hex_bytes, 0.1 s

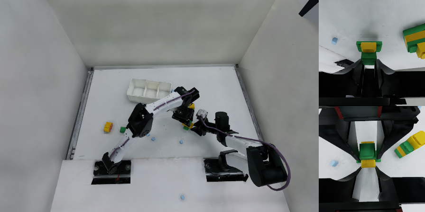R 194 913 397, -78 44 44, 50 2 87, 28. L 164 882 414, 13 99 -10, 48 2 88, 37. Camera 961, -1 86 51, 100 1 0

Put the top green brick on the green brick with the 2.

8078008017FF8087FBFFF8057FD7F7800800800FFF
